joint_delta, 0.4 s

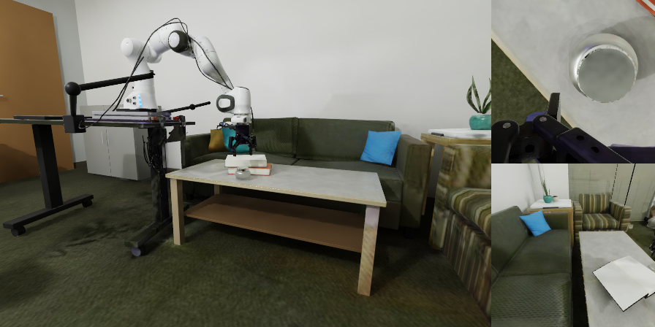R joints -11 75 0 -78 -1 155 38, 645 -124 123, 0 0 -100, 76 65 0, 89. Camera 970 -1332 329, -24 95 -19, 97 25 0

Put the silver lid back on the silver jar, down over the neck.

R499506501506499499500501
